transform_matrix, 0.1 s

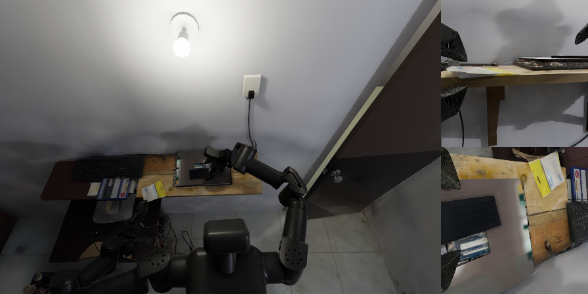R 525 103 65, 11 66 -74, 99 -17 0, 82. L 371 419 11, 95 -30 -13, -13 4 -99, 35. Camera -91 2 1206, 56 0 -83, -3 -100 -2
right matrix: 0.122 0.986 0.113 0.525 0.735 -0.166 0.657 0.103 0.667 0.003 -0.745 0.065; gripper: 0.082
left matrix: -0.300 -0.125 0.946 0.371 -0.954 0.040 -0.298 0.419 -0.001 -0.991 -0.132 0.011; gripper: 0.035

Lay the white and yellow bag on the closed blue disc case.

right matrix: 0.123 0.986 0.113 0.525 0.735 -0.167 0.657 0.104 0.667 0.002 -0.745 0.065
left matrix: -0.302 -0.125 0.945 0.384 -0.953 0.041 -0.299 0.415 -0.002 -0.991 -0.132 0.010; gripper: 0.036
